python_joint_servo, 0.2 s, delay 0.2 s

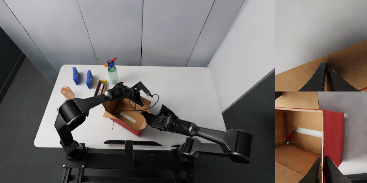R joints 65 62 -34 -17 39 105, 146 -97 163, 38 36 -85, -38 -78 -50, 3. L joints -48 105 -75 -3 34 3, 305 -39 136, 33 -36 -87, -75 -66 -1, 0. Camera -158 -40 978, 51 1 -86, 2 -100 0
right.servo_j([1.136, 1.089, -0.599, -0.300, 0.672, 1.830])
right.gripper.move(0.003)
left.servo_j([-0.837, 1.841, -1.303, -0.048, 0.595, 0.048])
left.gripper.move(0.000)

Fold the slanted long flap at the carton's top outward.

right.servo_j([1.140, 1.088, -0.601, -0.298, 0.671, 1.821])
right.gripper.move(0.000)
left.servo_j([-0.844, 1.732, -1.319, -0.044, 0.784, 0.046])
